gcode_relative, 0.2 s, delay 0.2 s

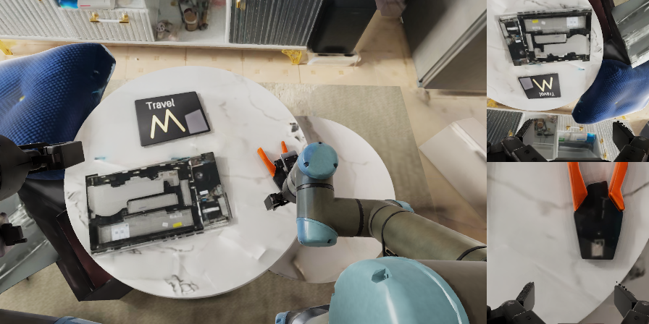R 354 -161 151, 0 0 -100, 17 -99 0, 88. L 373 288 610, 50 0 -87, 1 100 1, 88. Camera 146 67 1070, 35 -13 -93, -17 -98 7

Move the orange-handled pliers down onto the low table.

T1 G91 G1 X28.3 Y-9.3 Z-2.6
